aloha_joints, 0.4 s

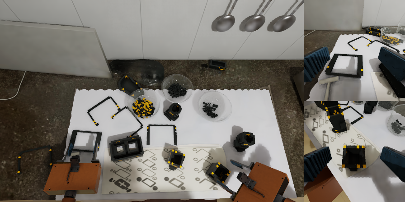R joints 117 -65 -118 -119 45 84 -3, 370 -139 117, 44 51 -74, 76 -65 0, 87. L joints -65 -88 102 -129 22 38 -17, 466 403 112, 93 2 -38, 2 -100 -3, 88. Camera 376 146 798, 38 -1 -92, 0 -100 1
[-1.139, -1.544, 1.784, -2.245, 0.386, 0.666, -0.304, 1.00, 2.043, -1.132, -2.064, -2.072, 0.781, 1.463, -0.053, 0.99]

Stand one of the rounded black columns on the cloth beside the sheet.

[-1.139, -1.544, 1.784, -2.245, 0.386, 0.666, -0.304, 1.00, 2.052, -1.138, -2.057, -2.069, 0.766, 1.480, -0.035, 1.00]
